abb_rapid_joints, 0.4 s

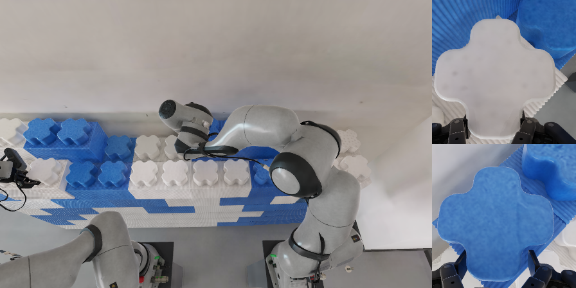R joints 15 25 32 -107 -41 121 113, 511 70 1075, 27 -27 -92, -70 -71 0, 78. L joints -67 -57 119 -101 39 124 84, 351 831 971, 21 -21 -95, -70 -71 0, 57. Camera -80 21 2019, 50 -3 -86, -2 -100 2
T_ROB_R: MoveAbsJ [15.0,24.5,32.0,-106.8,-41.3,121.1,112.6], vmax, fine, tool0;
T_ROB_R: g_MoveTo 77.7;
T_ROB_L: MoveAbsJ [-66.7,-57.2,119.1,-101.4,38.9,123.7,84.2], vmax, fine, tool0;
T_ROB_L: g_MoveTo 56.6;

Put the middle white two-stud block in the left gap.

T_ROB_R: MoveAbsJ [15.2,25.3,32.0,-105.9,-41.2,120.9,112.6], vmax, fine, tool0;
T_ROB_R: g_MoveTo 77.9;
T_ROB_L: MoveAbsJ [-69.5,-60.8,122.3,-99.7,41.2,126.7,84.2], vmax, fine, tool0;
T_ROB_L: g_MoveTo 16.1;
